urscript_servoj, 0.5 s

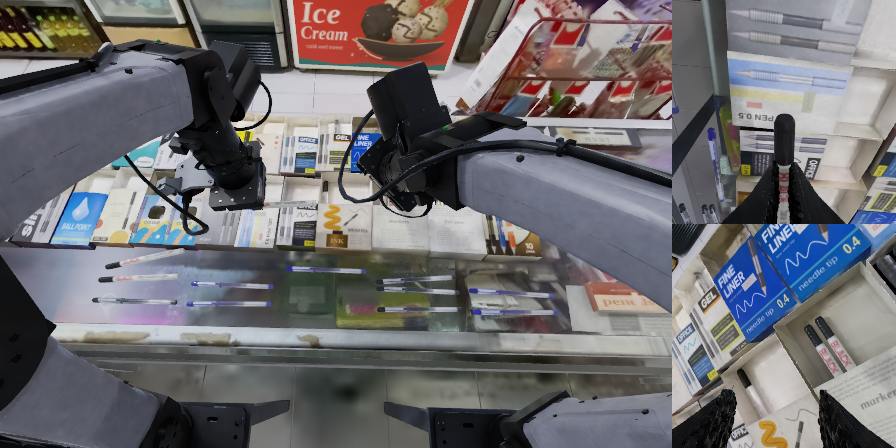R joints 27 95 63 -26 8 67, 374 -66 112, 53 10 -84, -55 -71 -43, 50. L joints -13 102 77 -61 6 -108, 324 140 98, 3 -10 -99, 100 8 2, 8. Camera 57 7 558, 45 1 -89, 2 -100 0
servoj([0.4778, 1.6509, 1.0963, -0.4575, 0.1454, 1.1693]) # right
rq_move(118) # right
servoj([-0.2218, 1.7801, 1.3397, -1.0733, 0.0967, -1.8882]) # left
rq_move(234) # left

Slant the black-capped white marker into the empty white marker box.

servoj([0.5494, 1.6307, 1.0845, -0.3861, 0.2911, 1.5080]) # right
rq_move(87) # right
servoj([-0.3527, 2.0479, 1.7938, -1.2886, 0.1061, -2.0015]) # left
rq_move(251) # left
